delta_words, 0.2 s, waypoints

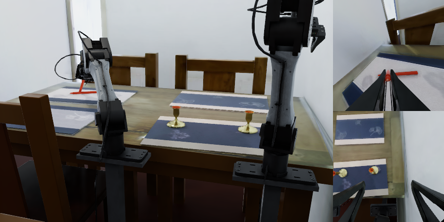R 405 99 998, 13 87 48, 96 1 -27, 98. L -402 291 1537, -35 22 91, 92 27 29, 11. Camera 409, 0 30 95, 100 -1 0

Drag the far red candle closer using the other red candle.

L right 3 up 3 near 23 tipnear 4 tipright 1 close 11
